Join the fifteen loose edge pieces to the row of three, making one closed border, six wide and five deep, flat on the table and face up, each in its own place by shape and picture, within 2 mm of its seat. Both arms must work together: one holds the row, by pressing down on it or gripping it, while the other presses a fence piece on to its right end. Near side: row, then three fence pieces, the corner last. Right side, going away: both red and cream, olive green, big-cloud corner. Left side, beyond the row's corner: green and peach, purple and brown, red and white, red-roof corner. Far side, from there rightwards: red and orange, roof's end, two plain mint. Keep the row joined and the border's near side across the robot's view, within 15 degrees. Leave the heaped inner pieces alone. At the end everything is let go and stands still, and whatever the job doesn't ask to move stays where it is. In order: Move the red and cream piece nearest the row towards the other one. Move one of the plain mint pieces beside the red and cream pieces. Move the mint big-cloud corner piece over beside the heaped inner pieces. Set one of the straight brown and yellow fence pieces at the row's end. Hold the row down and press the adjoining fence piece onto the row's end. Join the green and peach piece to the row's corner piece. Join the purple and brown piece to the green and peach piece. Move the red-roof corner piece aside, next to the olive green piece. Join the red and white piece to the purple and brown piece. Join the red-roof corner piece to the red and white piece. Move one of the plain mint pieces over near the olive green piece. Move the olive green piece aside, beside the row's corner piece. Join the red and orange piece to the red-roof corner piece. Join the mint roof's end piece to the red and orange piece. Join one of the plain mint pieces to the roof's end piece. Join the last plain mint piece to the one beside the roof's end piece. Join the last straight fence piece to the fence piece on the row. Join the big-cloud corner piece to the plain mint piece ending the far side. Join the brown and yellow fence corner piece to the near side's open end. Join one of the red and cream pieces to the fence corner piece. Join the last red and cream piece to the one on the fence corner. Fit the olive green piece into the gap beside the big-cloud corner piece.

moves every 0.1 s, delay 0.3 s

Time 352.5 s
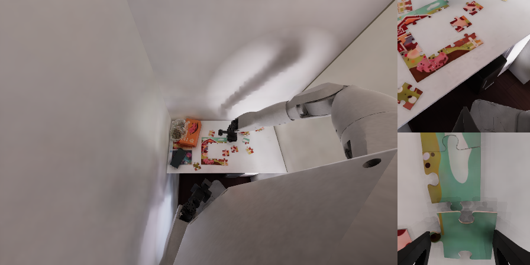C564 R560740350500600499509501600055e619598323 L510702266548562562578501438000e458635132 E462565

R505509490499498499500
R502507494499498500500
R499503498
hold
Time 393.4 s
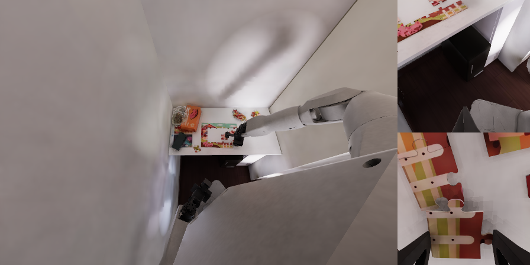C564 R569739339500600498522502598054e628596316 L510701264548562562579501439000e460634129 E462565

R500504498500490500500
R499504499501490500500
R499503499500492500500
R499500501500497500500
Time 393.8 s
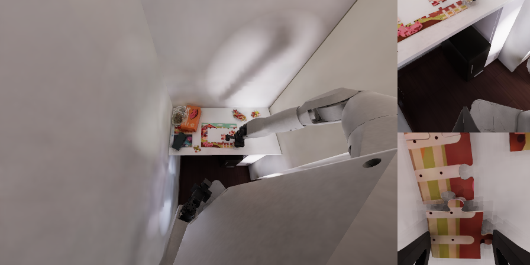C564 R571741337501600498509502600054e627596316 L510701264548562562579501439000e460634129 E462565

R498498503
R499498502
R499498502
R500498502
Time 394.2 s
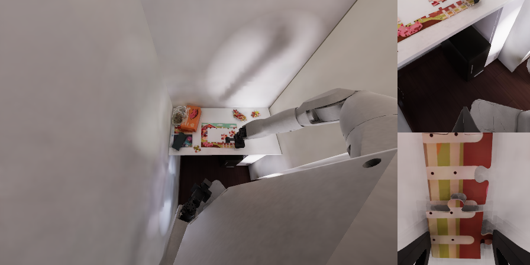C564 R572743336502600498502502600054e626597316 L510701264548562562579501439000e460634129 E462565

R500499502
hold
R499501500
R499503500
R499503500
R499502499
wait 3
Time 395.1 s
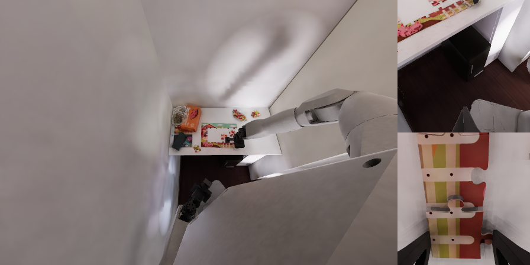C564 R571743337502600498502502600054e625598316 L510701264548562562579501439000e460634129 E462565

hold
R500499500500500501514
R500499500500500501506
hold
hold
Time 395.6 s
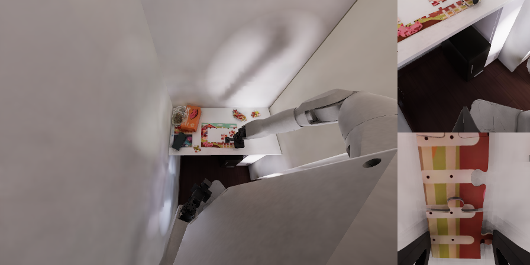C564 R571743337501600498502502600059e625598316 L510701264548562562579501439000e460634129 E462565

hold
hold
R500493500500500500506
R499487500500500500506
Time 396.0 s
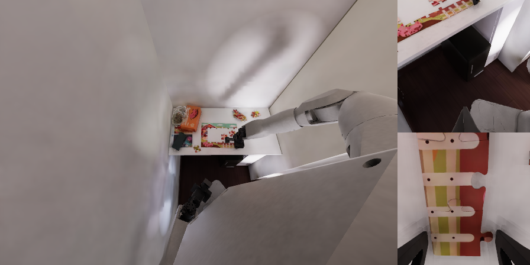C564 R571743337501600498502502600060e626597316 L510701264548562562579501439000e460634129 E462565

R488478509500491500500
R479473520500483499500
R478479521501473501500
R486489515502466503500
R497497502500463501500
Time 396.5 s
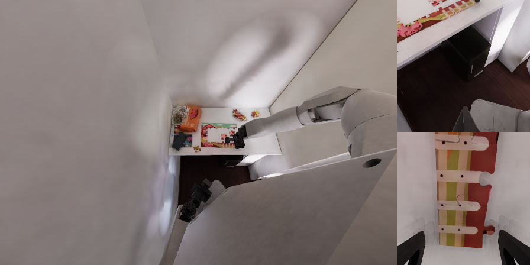C564 R569738337503600496490504599065e626594318 L510701264548562562579501439000e460634129 E462565

R503500495499462499500e501500499
R498498500500463501500e503502496
R498499499500462502500
R494500502498472499500
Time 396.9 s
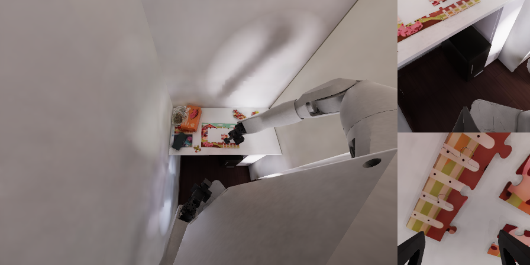C564 R566735342502600499441503581065e623591322 L510701264548562562579501439000e460634129 E462565

R478497515499483499500
R464494528501488501500e483513502
R460495528501486502500e481515501
R471501517501486501500
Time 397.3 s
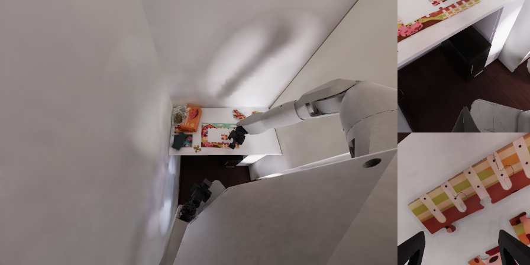C564 R565735343503600497414504551065e622593322 L510701264548562562579501438000e460634129 E462565

R488507504499487497500
R490510504499487498500
R489510509500487500500
R490509509501489500500e489512497
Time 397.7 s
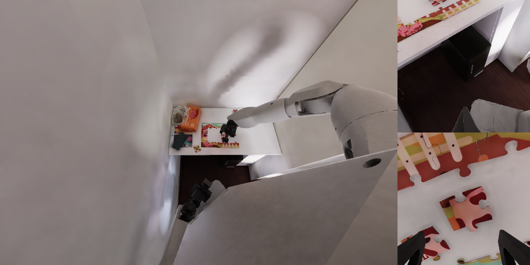C564 R551734352501600499406501533065e614597324 L509701264547562562579501439000e460634129 E462565

R493506506501493500500e494510495
R500508498500494500500
R508511492499492498500
R509510495499492498500
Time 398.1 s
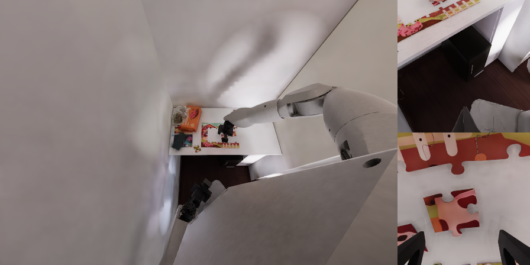C564 R545736358500600502402500519065e610600324 L510701264548562562579501439000e460634129 E462565

R505507499500493499500
R502507499500493500500
R502506498500494500500e500506495
R502503499e502505495
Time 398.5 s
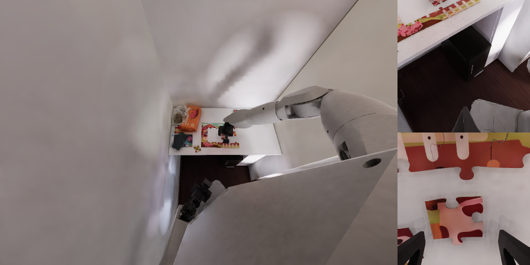C564 R549740356502600500400502509065e609602323 L510701264548562562579501439000e460634129 E462565

R502501497
R504502496
R503501497
R502500498
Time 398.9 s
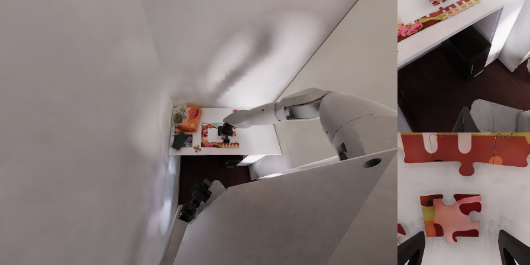C564 R548741357501600501400501504065e609604323 L510701264548562562579501439000e460634129 E462565

R501500498
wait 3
R502503499
R503505499
R503507499
R502507499
R501505499
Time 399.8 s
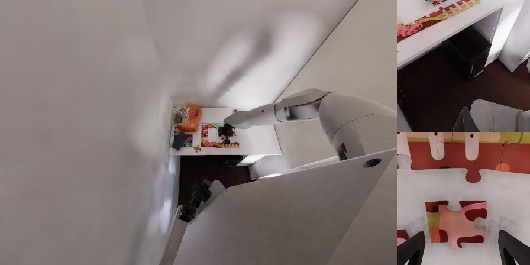C564 R550742356502600501400502503065e608604322 L510701264548562562579501439000e460634129 E462565

R500502499
hold
hold
hold
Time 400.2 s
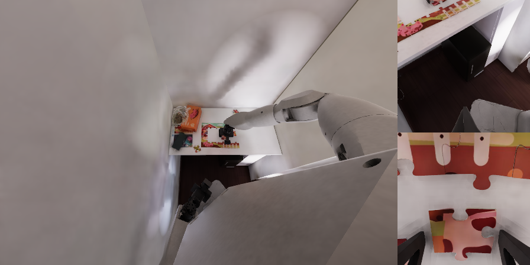C564 R550744356502600501400502503065e608605322 L510701264548562562579501439000e460634129 E462565

R499500500500500500495
R499500500500500500495
R500500500500500500492
R500500500500500500492
R500500500500500500492
R500500500500500500492
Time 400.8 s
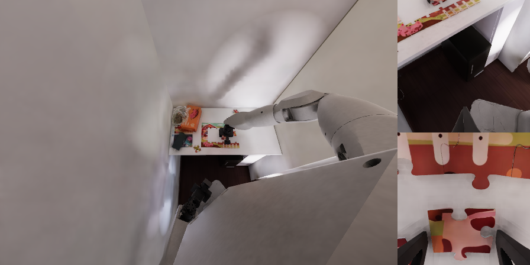C564 R550744356502600501400502503059e608605322 L510701264548562562579501439000e460634129 E462565

R500500500500500500492
R500500499500500500492
R500500499500500500495
R503494500500500500506
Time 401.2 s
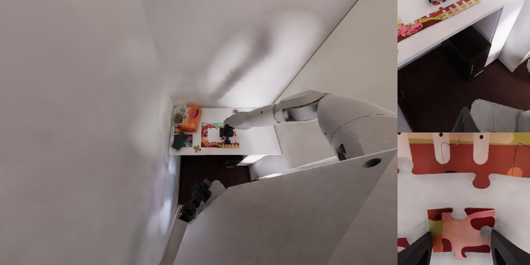C564 R550744356502600501400502503052e608605322 L510701264548562562579501439000e460634129 E462565

R505488502
R515475499
R528464501
R539473501
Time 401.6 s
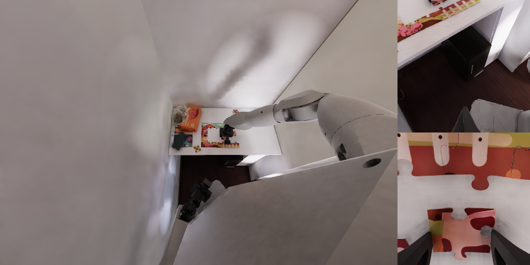C564 R549744354501600500400501502052e610603322 L510701264548562562579501439000e460634129 E462565

R541487502
R534494499
R519498493
R511504495
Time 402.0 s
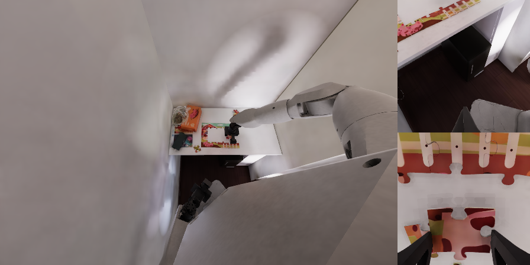C564 R563734355502600501400502503052e619596322 L510701264548562562579501439000e460634129 E462565

R507508498
R508509498
R507507498
R506507497
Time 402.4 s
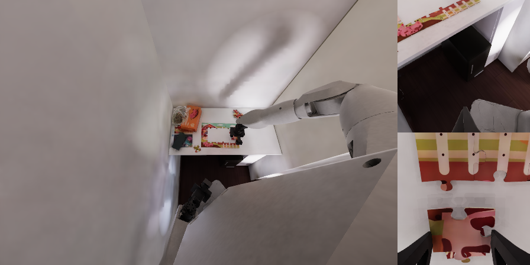C564 R569736352502600500400502503052e623594321 L510701264548562562579501439000e460634129 E462565

R503506498
R500505498e501506495
R500504498e501505494
R503506495
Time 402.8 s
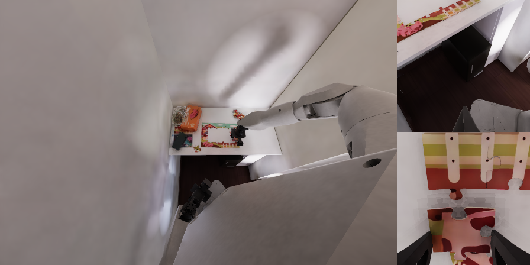C564 R571740350502600500400502503052e623596320 L510701264548562562579501439000e460634129 E462565

R503505497
R501501500
R498498502
R499498502
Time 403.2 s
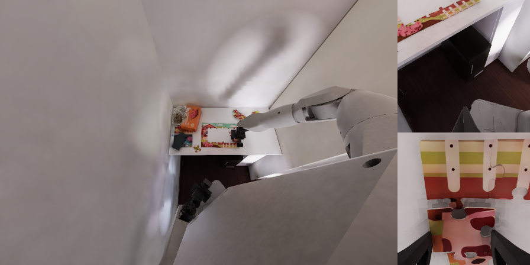C564 R572742349502600500400502503052e623597318 L510701264548562562579501439000e460634129 E462565

R499498502
R499498502
R499498502
R499498502
R500498501
hold
R501502499
R501505498
R501505499
R501503498
R500501498
hold
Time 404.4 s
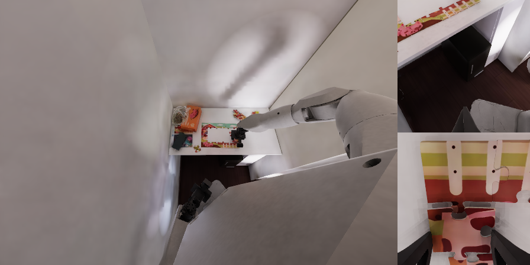C564 R572743349502600501400502503052e622598318 L510701264548562562579501439000e460634129 E462565

hold
R501500499
R501500498
R501500498
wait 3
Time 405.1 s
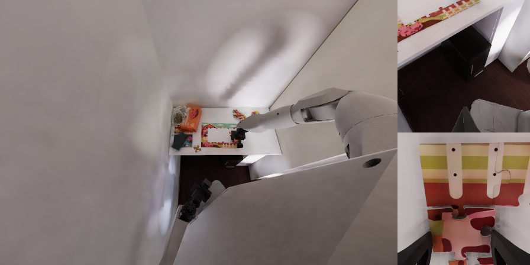C564 R572744349502600500400502503052e622599318 L510701264548562562579501439000e460634129 E462565

hold
R498498502
R497496504
R497496504
R499498502
R499498502
R499498502
R499498502
R498498502
R499498501
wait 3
R500499500500500501514
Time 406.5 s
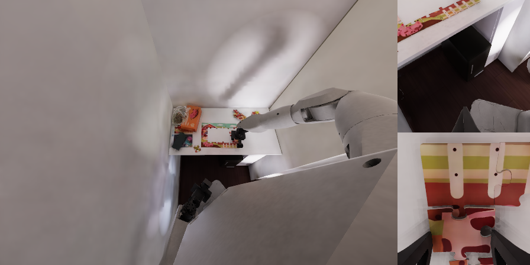C564 R572744349502600501400502503052e622599318 L510701264548562562579501439000e460634129 E462565

R500499500500500500506
hold
hold
hold
hold
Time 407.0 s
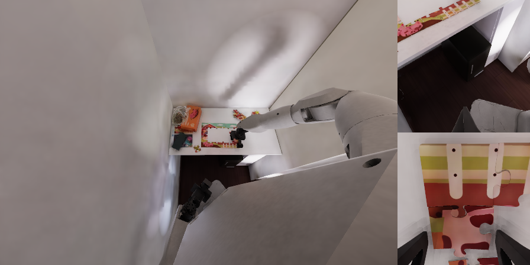C564 R572744349502600500400502503058e622599318 L510701264548562562579501439000e460634129 E462565

R500494500500500500509
R500488500500500500509
R497481514500498500505
R496477529501496500500
R492483538502495501500
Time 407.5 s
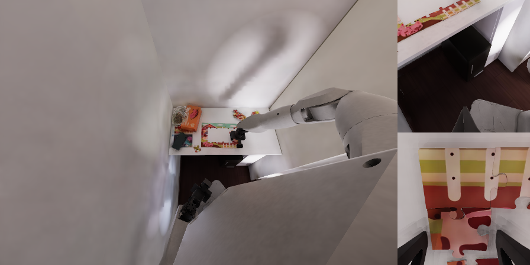C564 R571742347502600500400502502065e622598319 L510701264548562562579501439000e460634129 E462565

R492491535501496501500
R496498525500497500500
R493504515500497500500
R494508510500496500500
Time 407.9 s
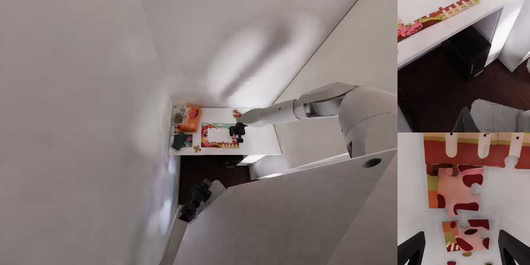C564 R570735360502600501400502497065e622595321 L510701264548562562579501439000e460634129 E462565

R496509508500497500500
R499506505
R500505501500498500500
R500505499
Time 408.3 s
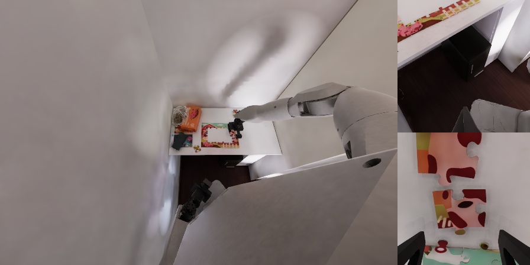C564 R568738365502600501400502492065e618597322 L510701264548562562579501439000e460634129 E462565

R502507497500498499500
R502508496500497499500
R502508496
R502505497
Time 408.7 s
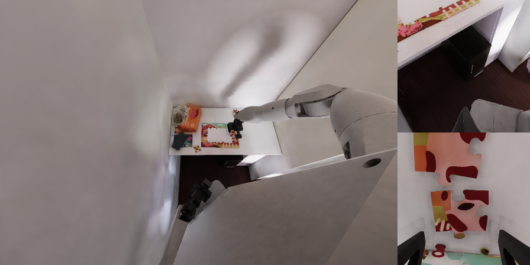C564 R568740365502600501401502490065e616599322 L510701264548562562579501439000e460634129 E462565

R502502499
R502501499
R502501499
R502501499
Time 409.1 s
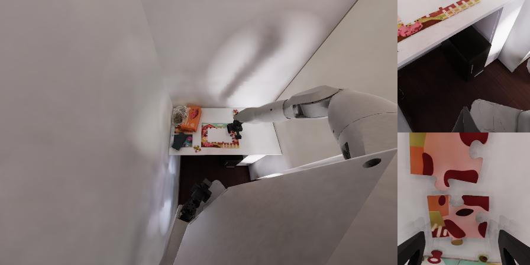C564 R567741365502600501401502488065e615600322 L510701264548562562579501439000e460634129 E462565

R502501499
R501500499
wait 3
R501503498
R501505498
R501507498
R501507498
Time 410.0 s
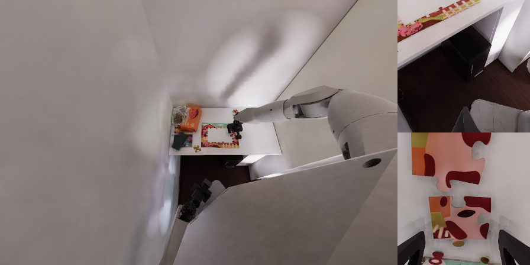C564 R568742365502600501401502488065e615600322 L510701264548562562579501439000e460634129 E462565

R500505499
hold
hold
hold
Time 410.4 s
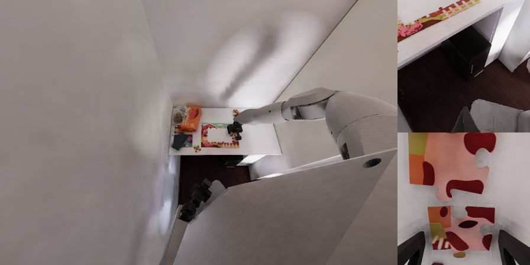C564 R568744364502600501401502488065e614602321 L510701264548562562579501439000e460634129 E462565

hold
R500500500500499500495
R500500500500499500495
R500500500500500500492
R500500499500500500492
R500500499500500500492
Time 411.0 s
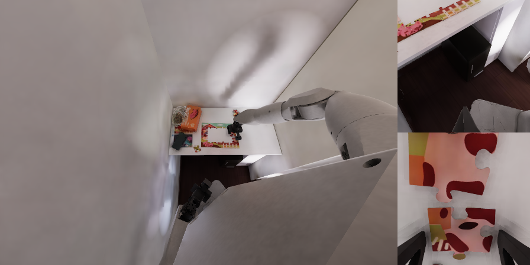C564 R568744364502600501401502487061e614602321 L510701264548562562579501439000e460634129 E462565

R500500499500500500492
R500498500500500500492
R500498499500500501492
R500498500500500500495
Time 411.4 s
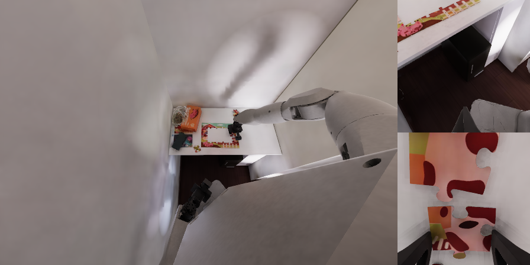C564 R568744364502600501401502487052e614602321 L510701264548562562579501439000e460634129 E462565

R500498500500500500506
R501498500
hold
R503493503
